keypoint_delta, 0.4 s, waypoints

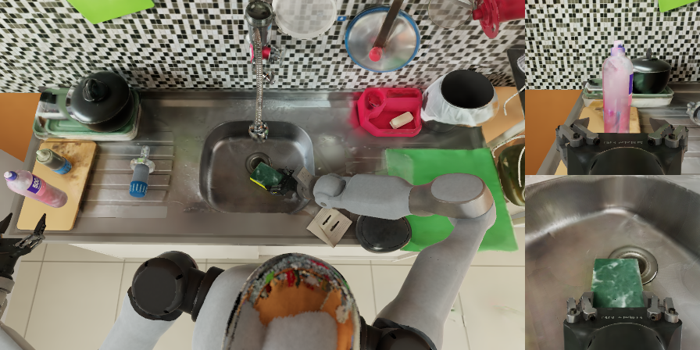R 26 1121 409, -59 70 40, 57 0 82, 67. L -659 895 220, 1 26 97, 100 0 -1, 93. Camera 1139, 0 94 35, 100 0 0

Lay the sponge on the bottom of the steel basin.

R502500500485502476516501524 L500500500505500500496500500
